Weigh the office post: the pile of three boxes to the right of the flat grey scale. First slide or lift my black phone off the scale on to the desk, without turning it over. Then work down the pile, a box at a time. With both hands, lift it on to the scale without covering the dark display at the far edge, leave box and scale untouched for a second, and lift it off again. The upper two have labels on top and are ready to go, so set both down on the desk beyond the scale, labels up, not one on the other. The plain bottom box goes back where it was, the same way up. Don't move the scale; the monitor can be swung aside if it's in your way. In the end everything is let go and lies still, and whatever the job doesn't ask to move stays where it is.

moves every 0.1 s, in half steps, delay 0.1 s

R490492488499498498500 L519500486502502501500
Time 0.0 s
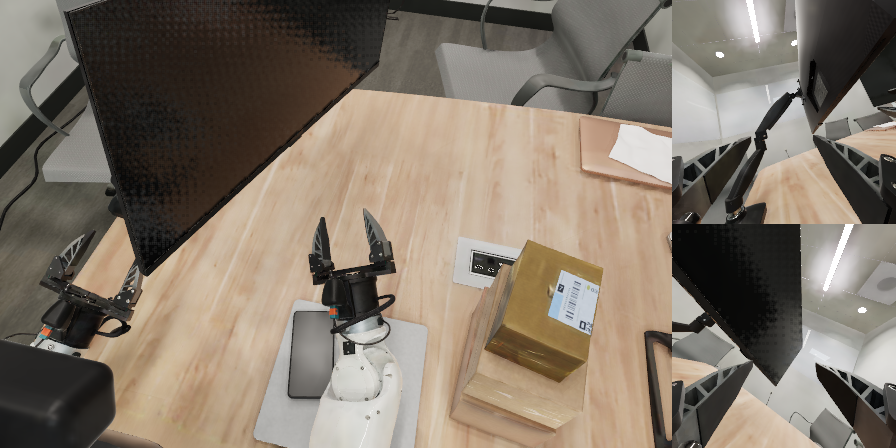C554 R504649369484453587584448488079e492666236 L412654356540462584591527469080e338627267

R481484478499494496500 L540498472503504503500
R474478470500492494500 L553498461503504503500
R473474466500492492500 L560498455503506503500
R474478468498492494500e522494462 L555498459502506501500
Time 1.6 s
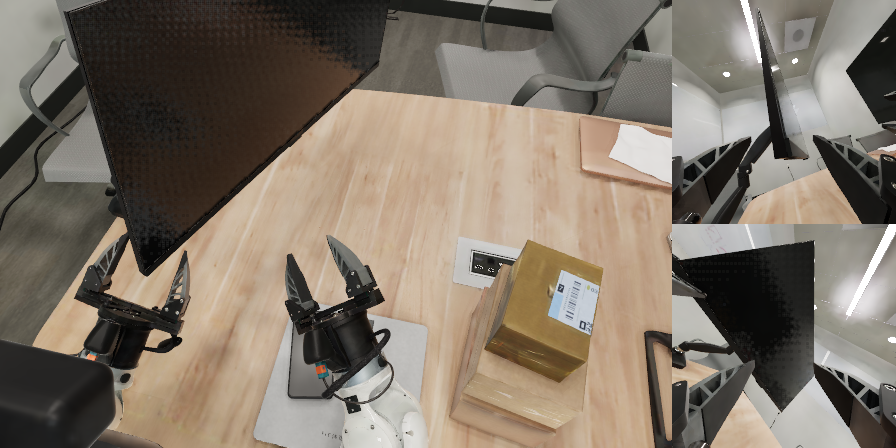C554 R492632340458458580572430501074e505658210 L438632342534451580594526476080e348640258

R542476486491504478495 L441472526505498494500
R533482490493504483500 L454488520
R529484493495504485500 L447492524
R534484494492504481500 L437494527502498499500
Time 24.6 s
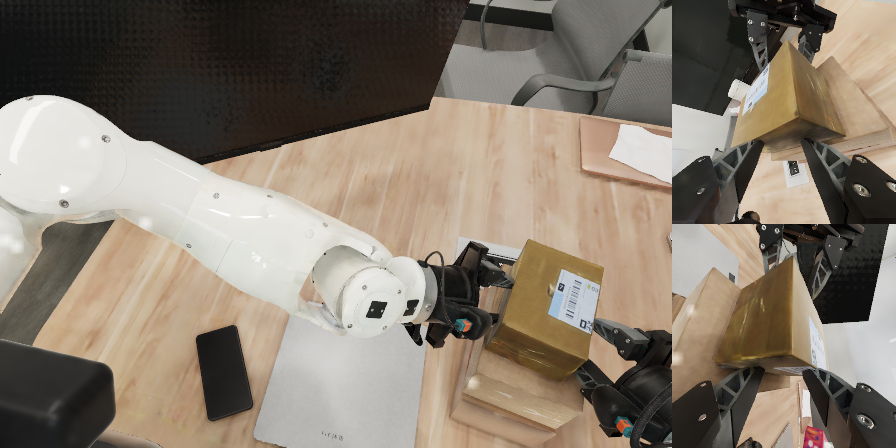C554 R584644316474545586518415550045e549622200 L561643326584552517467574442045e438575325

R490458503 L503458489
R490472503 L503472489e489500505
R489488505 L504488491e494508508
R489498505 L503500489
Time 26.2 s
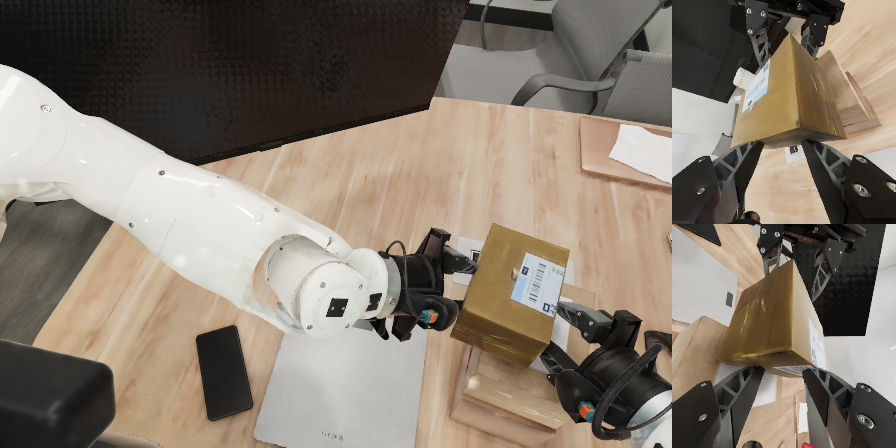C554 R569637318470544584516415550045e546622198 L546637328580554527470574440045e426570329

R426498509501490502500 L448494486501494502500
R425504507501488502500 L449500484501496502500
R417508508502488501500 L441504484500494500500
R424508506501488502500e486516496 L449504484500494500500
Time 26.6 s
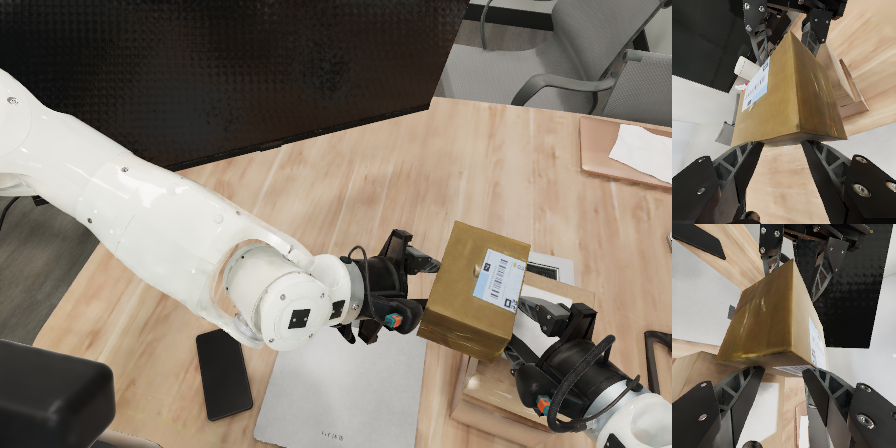C554 R557638320466544583514415551045e544623196 L534637328576556533473574438045e418571332

R425514501501488502500 L449512484500496500500
R420518503502488501500 L444518485499496498500
R425518501501488502500 L452520485
R430524498501488502500 L455526482499500498500
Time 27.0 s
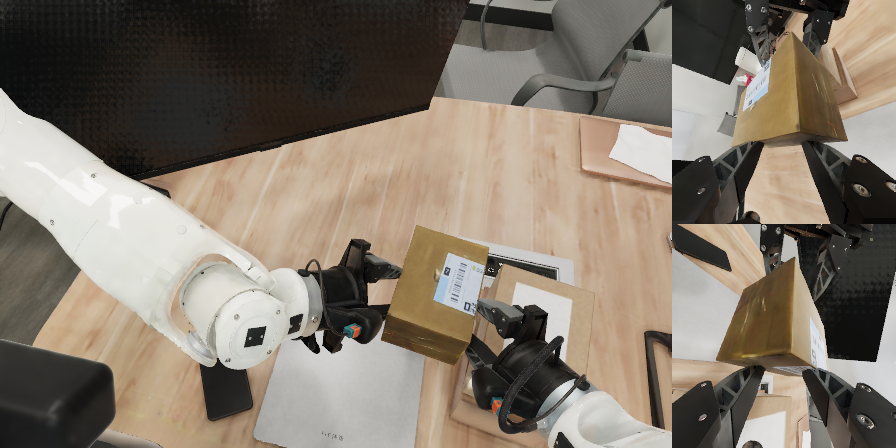C554 R545642320462544581511415552045e541626195 L522640328574556538476574437045e410572334

R428534496502490501500 L453534481499500498500
R434532494501490502500 L459534481498500499500
R438534493501490502500 L465538479498502494500
R437542491503490503500 L462546478498502492500
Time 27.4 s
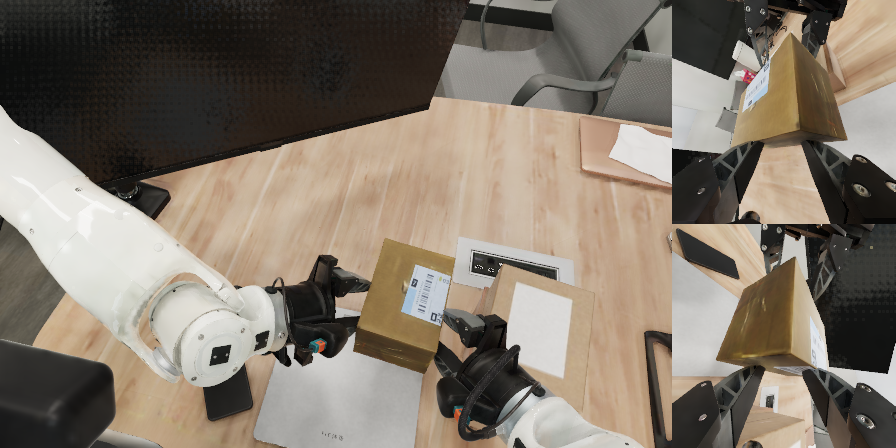C554 R536649320459544580509415552045e537628193 L512647326573556539477574437045e405576335

R441538490501490504500 L467542479496502495500e489522505
R447540489501490504500 L473544479496504495500e491524505
R448548486503490503500 L474550476498506492500
R452544487501492504500 L478546475498506494500
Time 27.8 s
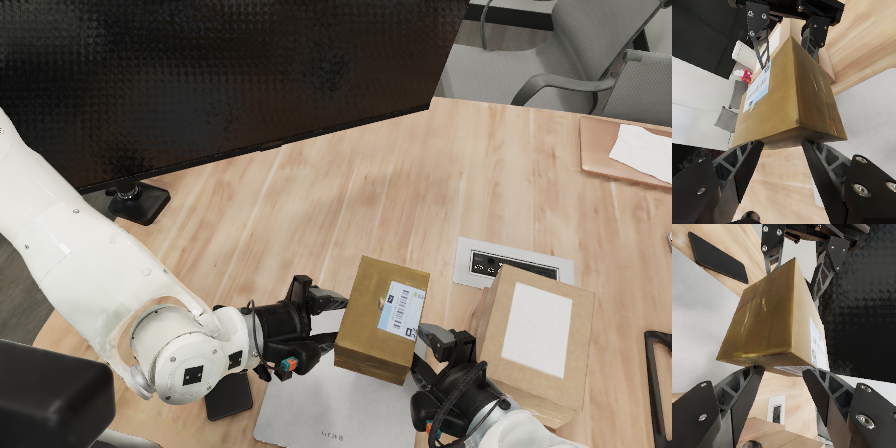C554 R529658318457544579508415552045e532630191 L505657324575554538479574436045e402581337

R457544488501492504500 L481546477498506492500
R456552486503492503500 L482552474497508490500
R459546487501492504500 L483548476496506493500
R457544488501492504500 L483548478498506492500
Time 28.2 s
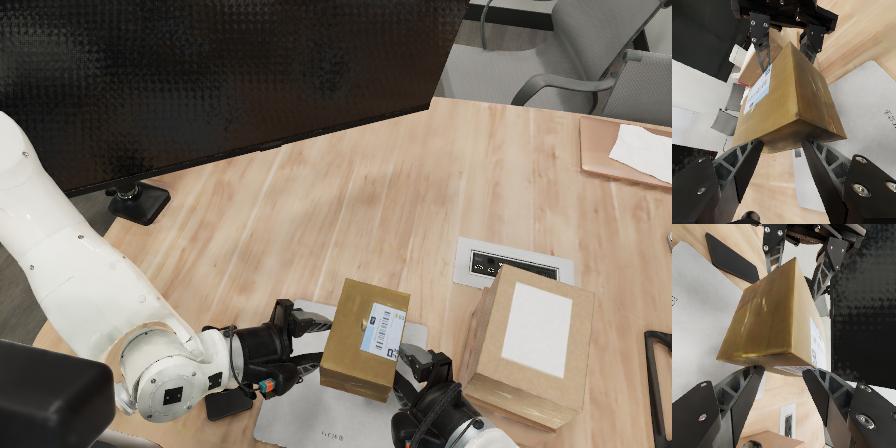C554 R524670315455544577507415553045e526634190 L499668320578552535480574436045e401589338

R454550486503492503500 L481552478497508490500
R457546488502494506500 L483548478498506492500e490546501
R462546490502494506500 L489548483498504494500e493550498
R464550492501492504500e497506503 L491550484498504494500
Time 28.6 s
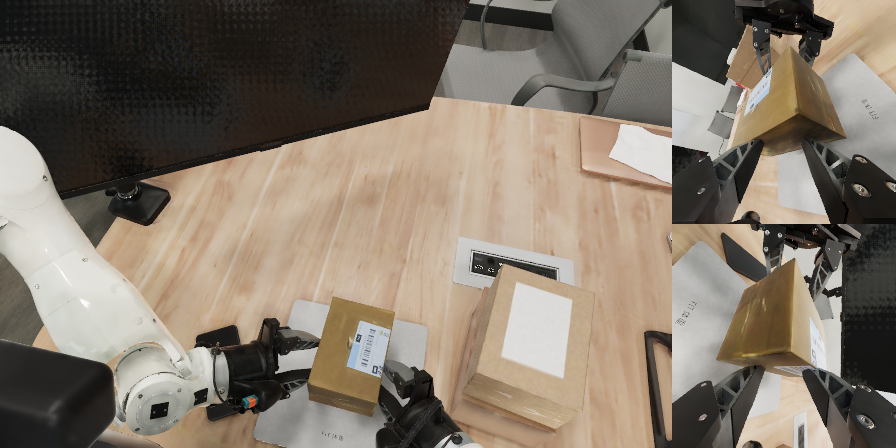C554 R519680313454544577506415553045e521637190 L495679318581549532481574436045e400597338

R467542493501494504500e507498502 L494544485498506494500
R476534495501494504500 L500536487499504496500
R482530495 L505530490
R485522498 L508520491
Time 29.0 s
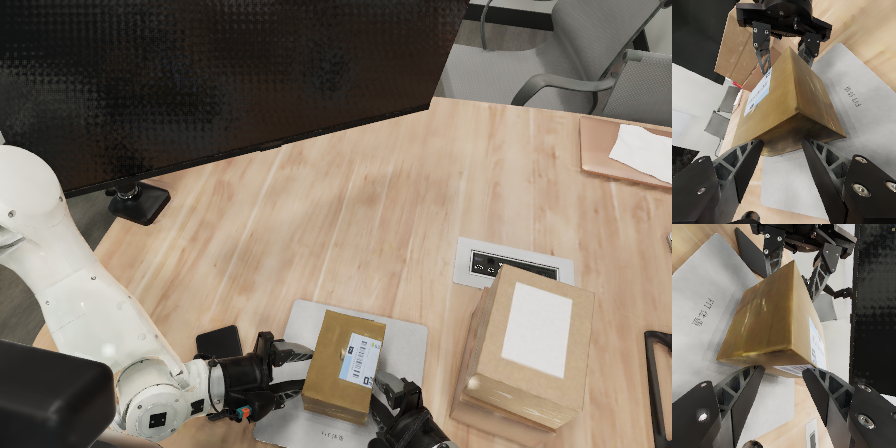C554 R517689312452544576505415553045e521638191 L492689316582548531481574435045e400604337

R487510500501498502500e520488498 L505508494
R491502498e530480495 L503500495
R496500495500498500500 L499500496500502500500
R501500496 L493502498
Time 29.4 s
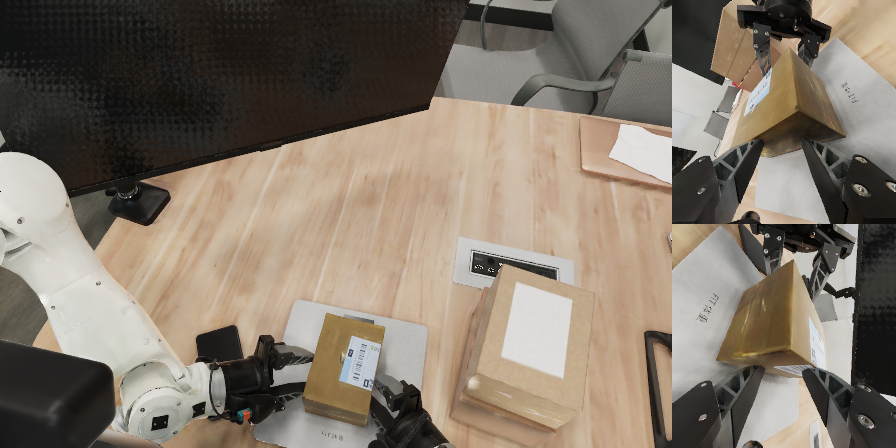C554 R517692312452544576506415552045e523637191 L492691316583547530481574435045e401606337

R505500496 L489502499
R510500497e527482498 L487500500
R512500497e531478499 L488500501
R509502495 L488500501
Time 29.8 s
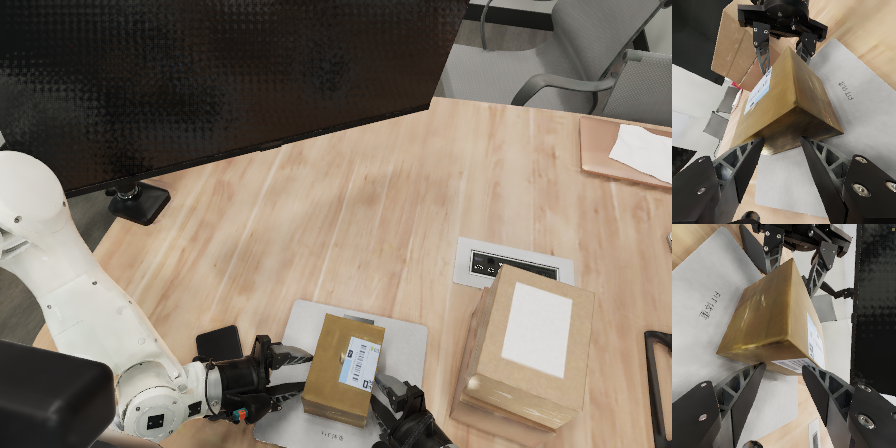C554 R518691311452543576505415552045e526635191 L491691316583547530481574435045e400606337

R509500495 L486500502e483500499
R508500498 L490500501e485502498
R504500499 L493502498
Re512488499 L496500495
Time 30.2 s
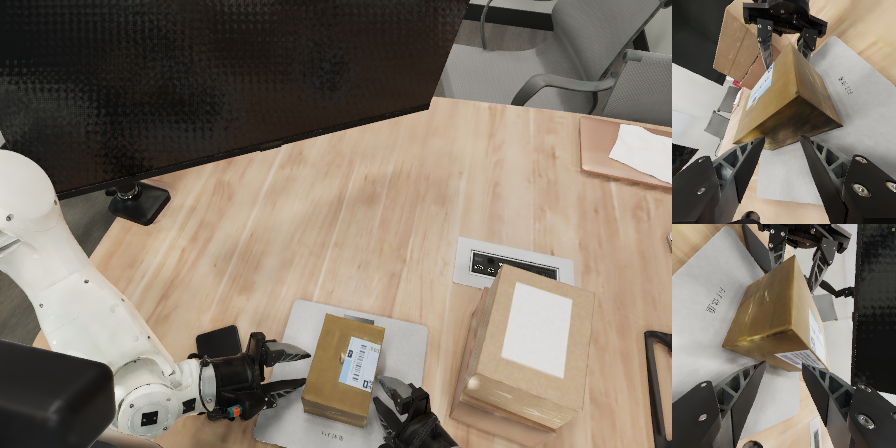C554 R520692311452544576505415552045e528634191 L489691317583547530481574436045e397605337

Re512488499 L499500496
hold
hold
hold
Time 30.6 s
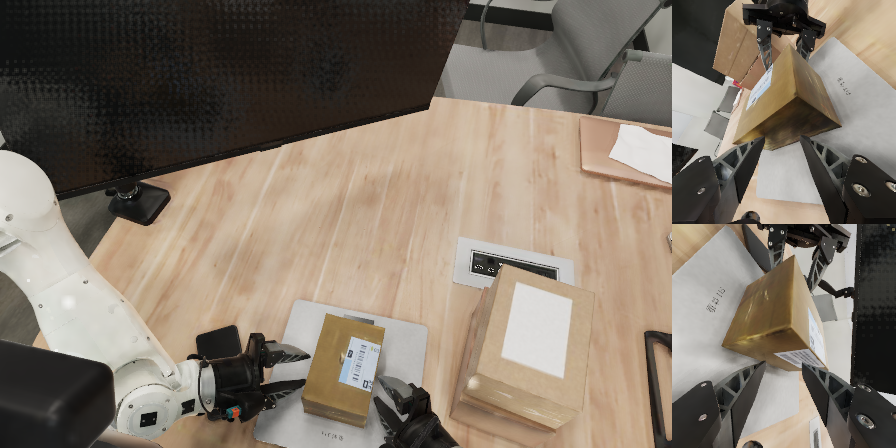C554 R520692311451544576505415552045e529633191 L489691317583547530481574435045e397605337

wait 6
R490502501500504500500 L508504500500502500500
R480504504500508500500 L519506501500506500500
R470498503501504502500 L525500499
R468494503501498504500 L527492498
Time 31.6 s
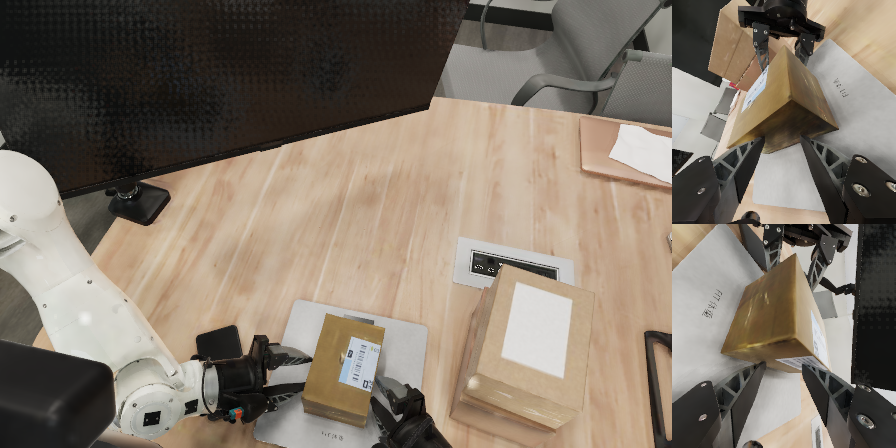C554 R517692311454543577508415552045e527633191 L491692316584548527479574436045e399605337

R478494502 L518490497501502498500
R482490501 L515486495
R484480501 L513476496
R484468501e511484495 L512466497
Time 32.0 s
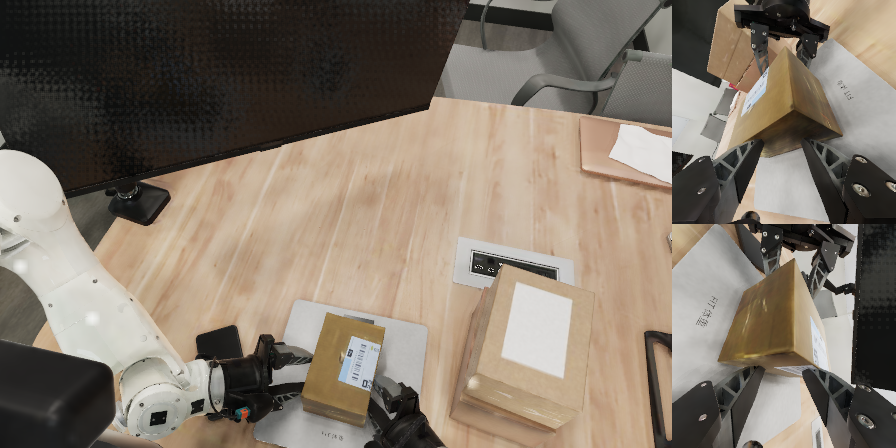C554 R516692311455544578508415553045e527633190 L492691316583548528478574436045e400605337

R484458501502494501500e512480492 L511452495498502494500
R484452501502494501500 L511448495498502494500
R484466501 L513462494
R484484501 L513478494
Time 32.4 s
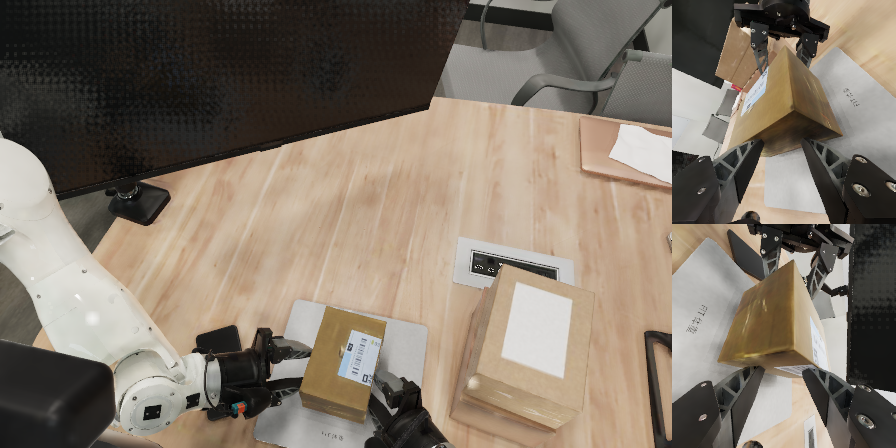C554 R516686312455544578508415552045e528630189 L492685317583548528479574436045e398601338

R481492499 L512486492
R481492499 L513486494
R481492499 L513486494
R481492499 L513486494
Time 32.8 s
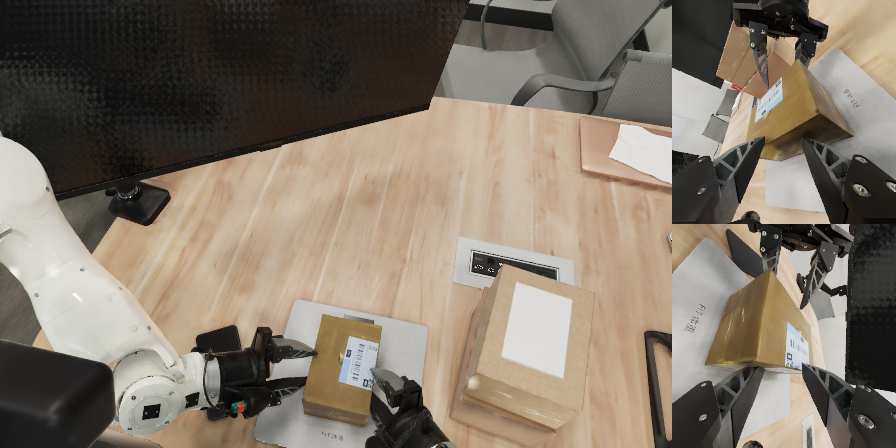C554 R516685312455544578508415552045e528630189 L492685317583549528478573436045e398600338

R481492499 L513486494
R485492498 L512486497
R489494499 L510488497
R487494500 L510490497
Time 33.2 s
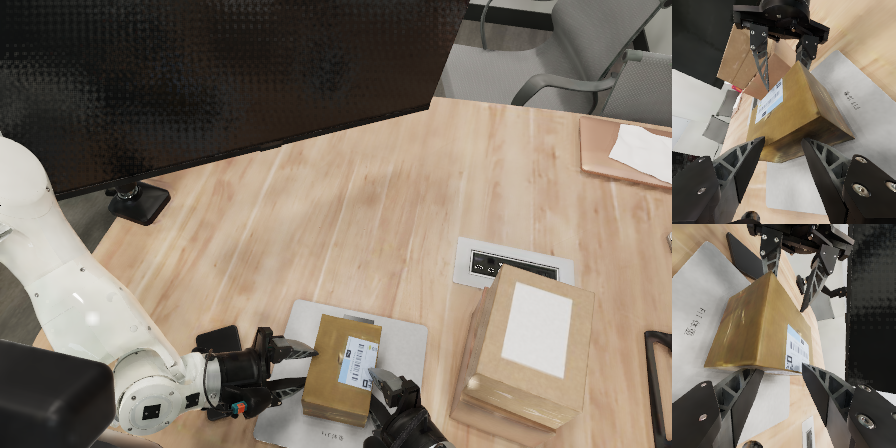C554 R515685312454543577508415552045e529629189 L492684316583548527479574436045e398600338

R487494500 L510490497
R508500498500494500500 L492496500499496498500
R522504496500494500500 L478500502500492500500
R527504498 L476504503500492500500
R518514499499498498500 L484516503
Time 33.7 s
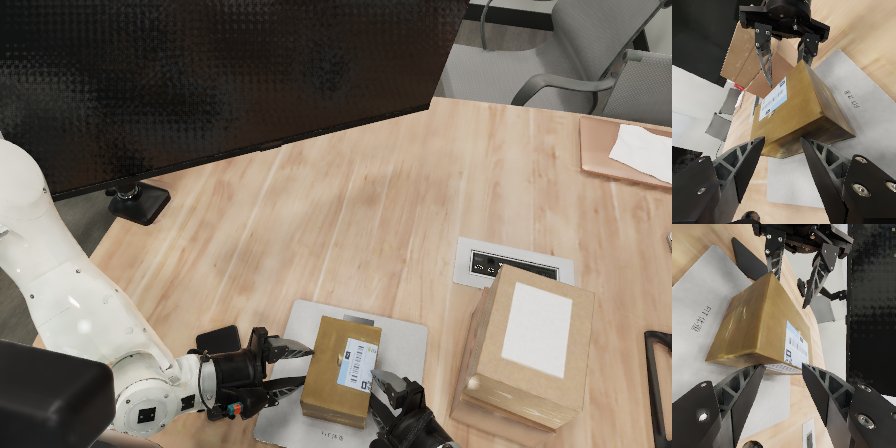C554 R517685311451543576507415553045e530629190 L490684316583547530481574435045e397601338

R509520502 L490522501
R506522500 L494522502
R502512499e514496506 L497512503
R500510500e516492506 L501510502
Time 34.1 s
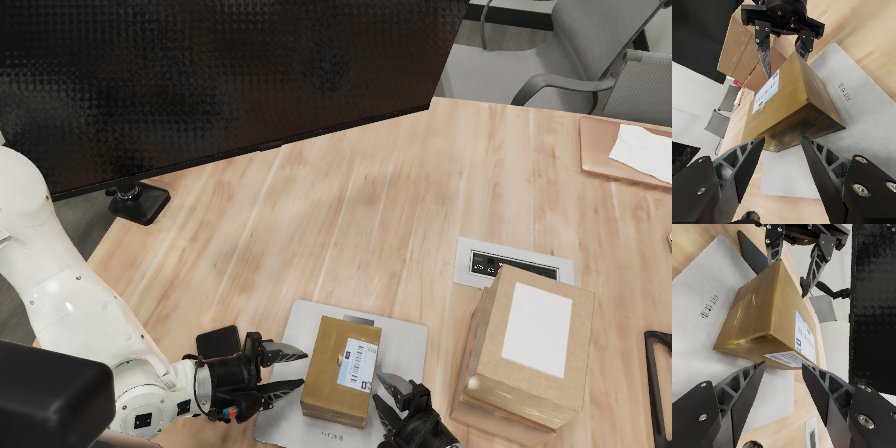C554 R519688311451544576506415553045e532630191 L488688316582548531481574435045e396603337

R499512498 L501510504
R501514498 L501512502
R502512501 L501512502
R501512502 L501512502
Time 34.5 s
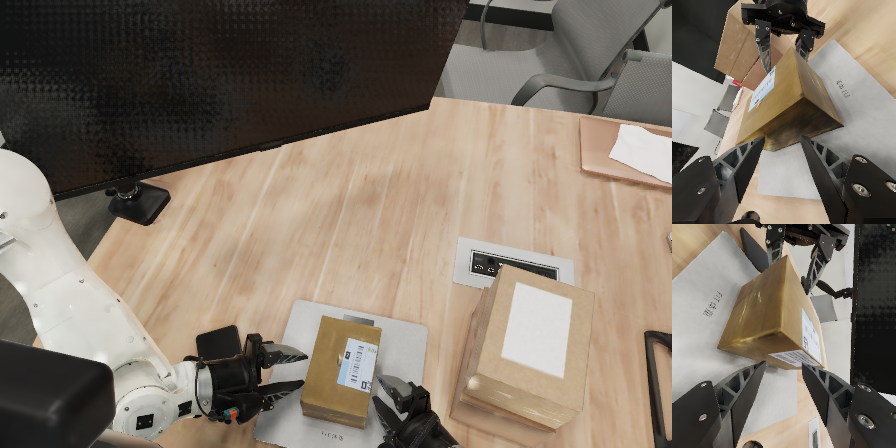C554 R519690311451544575506415553045e533630192 L488690316582548531482574435045e396605337

R500512500 L501512502
R500506500e509498504 L501506502
Re509496504
hold
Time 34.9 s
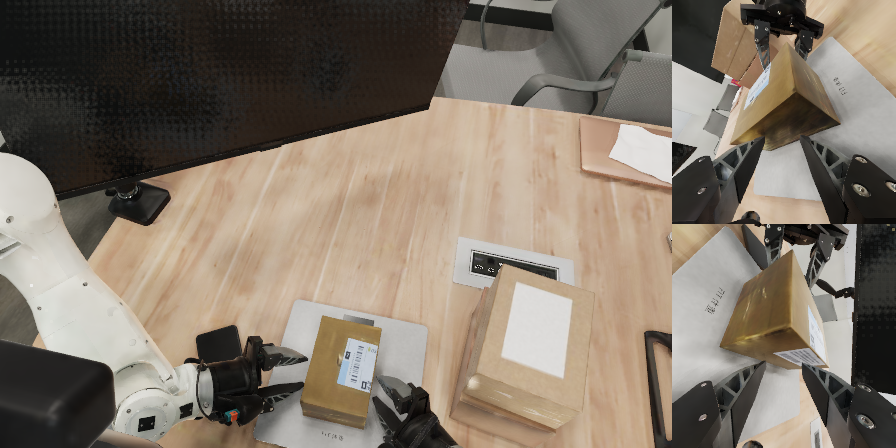C554 R519692311451544575505415553045e534630192 L488692316582548531481574435045e397606337

hold
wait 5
R487500500 L510500497
R475500501 L519500494
R467498501 L525498493
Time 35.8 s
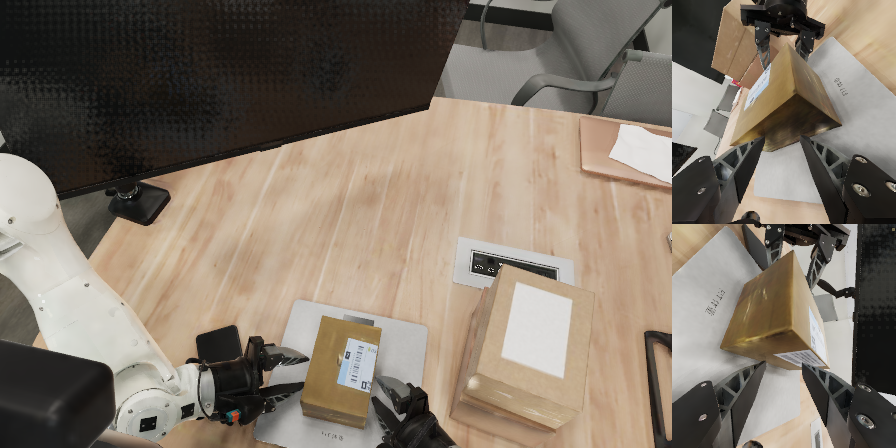C554 R518692311451544576506415553045e534630192 L489692316583547531482574435045e398607337

R470496503501498502500 L525494493499502498500
R477494500 L517492495
R479492500501496504500 L513488494
R479480498503494503500 L513478494
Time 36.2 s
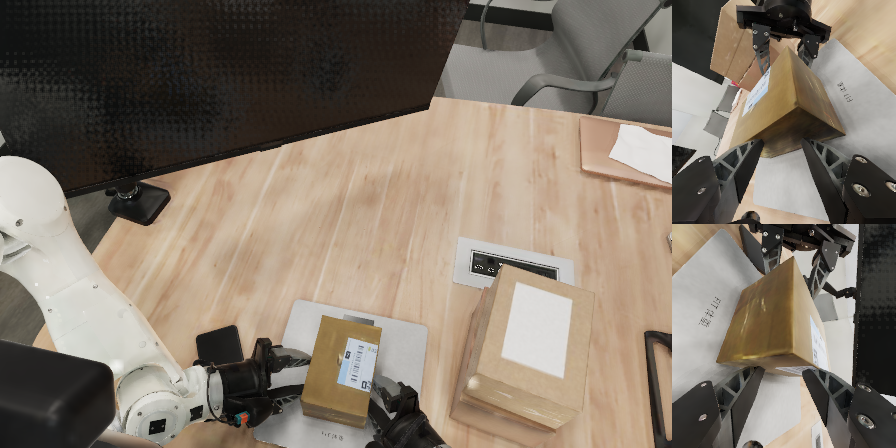C554 R516692311452544576506415553045e532630191 L491692316582548531482574435045e399607337

R480468497503494503500 L513466494
R481456499501494502500 L512454492
R479450500 L510448493
R479464500502494501500 L510462493500504494500
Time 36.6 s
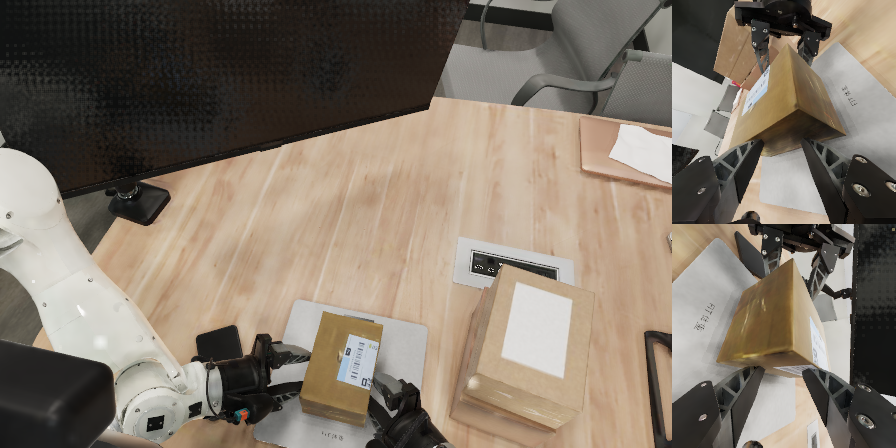C554 R516687311452544576506416553045e533628190 L491687316582548531481574435045e399604337

R481482499503496503500 L512478492498504494500
R481490499503496503500 L512486490
R481490499503494503500 L510486493
R479490500502494501500 L510486493
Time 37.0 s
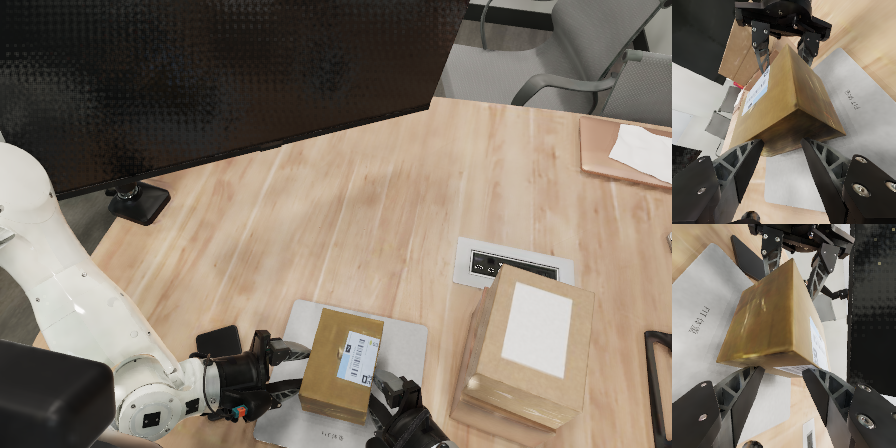C554 R516685311452544576506415553045e533627190 L491685316582548531481574435045e398602337

R481492499501494502500 L510486491
R481492499501494504500 L512486490
R481492499503494503500 L512488490
R481492499 L512488490
R481492499 L512486492
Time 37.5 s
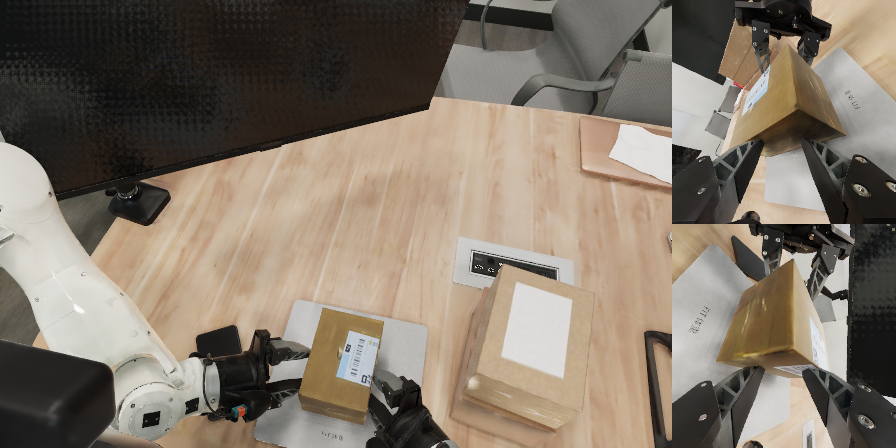C554 R516685311452544576506415553045e533627190 L491685316582548531481574435045e397602338

R481492499 L512486492
R478486504501498502500 L508480500501506496500
R476480511501502502500 L504474507501508496500
R466462533502502501500 L496460528501506496500
R460450549502500499500 L490448543499506496500
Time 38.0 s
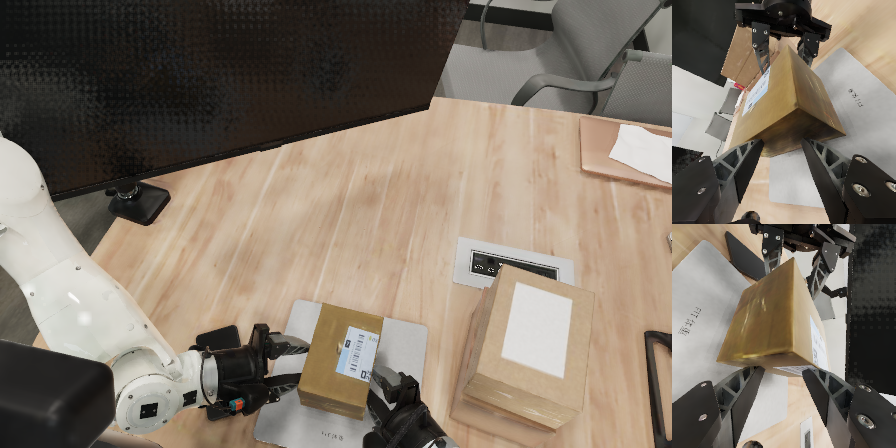C554 R515683313455545577507415553045e533628190 L491683318583548529480574436045e395598337

R459446560502500499500 L489446553
R459450560502500499500 L489450553
R462460549 L492460542
R463464552504498499500 L493466546502500499500
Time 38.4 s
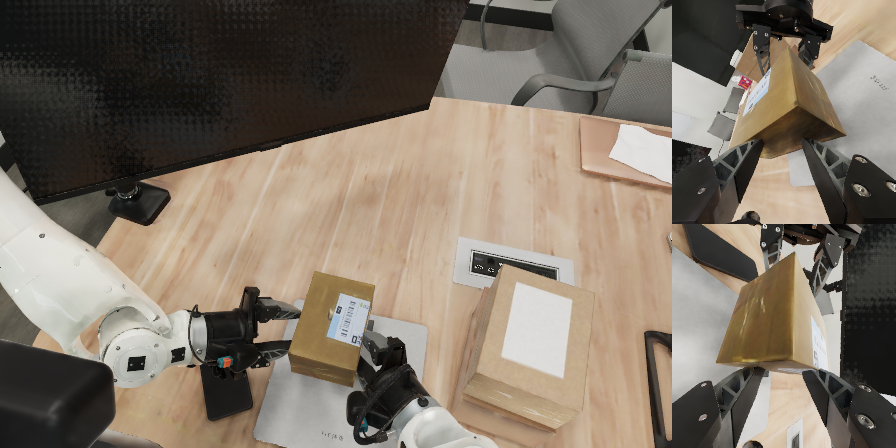C554 R511675326459546579507416553045e538633197 L486674331583547528480574435045e387585335

R464468561502500499500 L491468555501498502500
R463470552 L494472550e469478486
R464476554504498499500 L496478551502496501500e474486489
R466486562502500499500 L496482557503494503500
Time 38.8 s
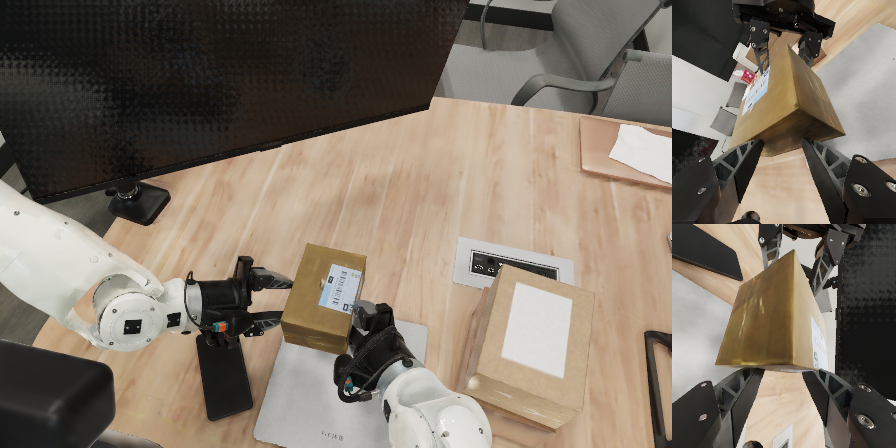C554 R508672336462547580507415553045e541639206 L483671341581550530480573435045e382579333

R468488555 L500482550503496503500
R471496557502498499500 L503490551503496503500
R471504563501500498500 L504496557504494505500
R473504556500500500500 L506496548504494505500
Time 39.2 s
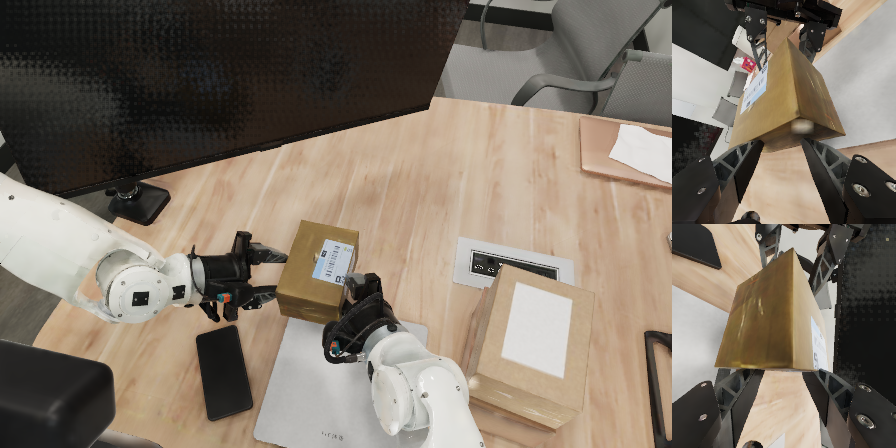C554 R505671349465547581507415552045e543646219 L481671354576553536480574435045e381577332

R474510553500500500500 L508502548504492507500
R476518559500500500500 L509510552505492509500e513514509
R476518553500500500500 L511510545502492508500e510516507
R478522552 L512514542502492506500
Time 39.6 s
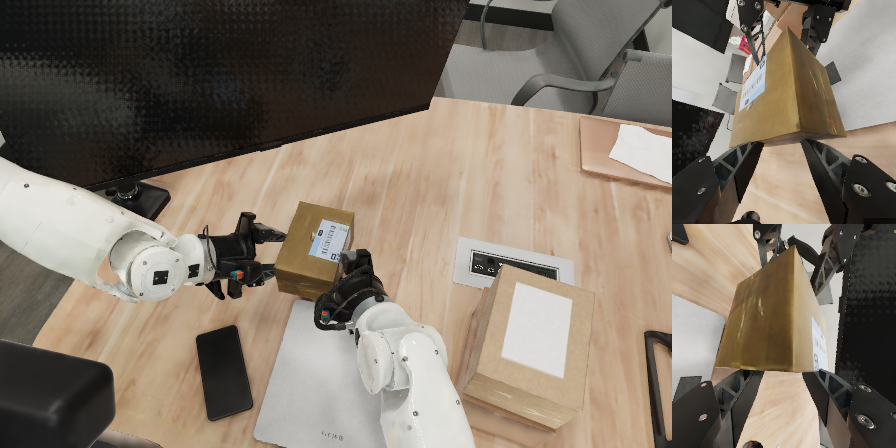C554 R503674361468548582507415552045e540652231 L479674366569558544479574436045e383578333

R477530557500500500500 L514522548504490507500
R477528550 L514520542504490507500
R477530549500500500500 L516522539502490508500
R478534554 L517528543503490510500
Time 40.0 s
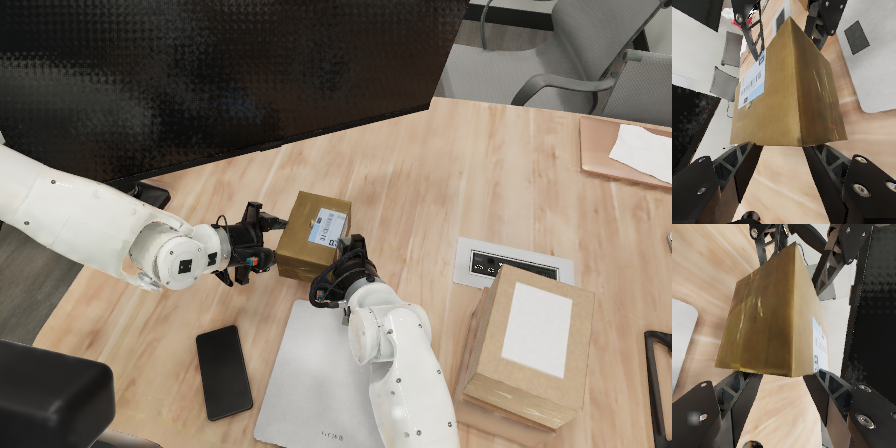C554 R502680372471548583508415552045e536657241 L478680377559561552480574436045e388582335

R477530542 L518524534502492508500
R480538531500498500500 L521532521503496503500
R478548525 L521544515501498502500
R477538513 L518534503
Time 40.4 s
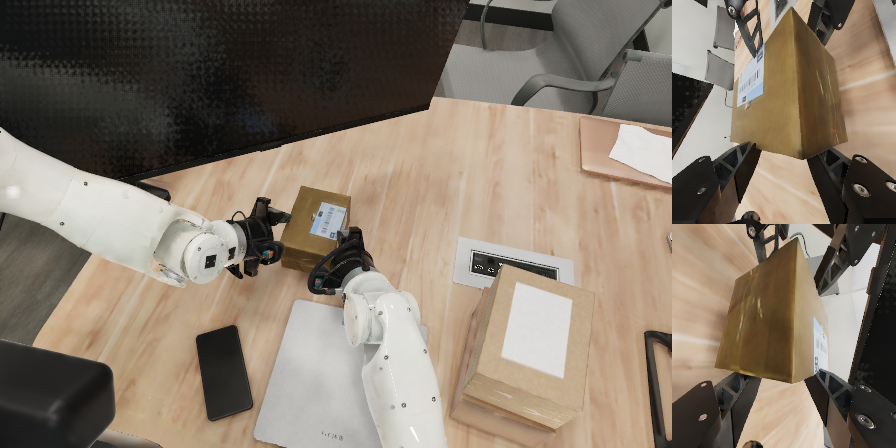C554 R502688380473549583508415552045e533659248 L478687385551564558479574436045e394587337

R478530504 L515526495499500498500e507532502
R482530501 L515528494e505534503
R481524499 L516522491
R489510499501498502500 L513506494499502498500
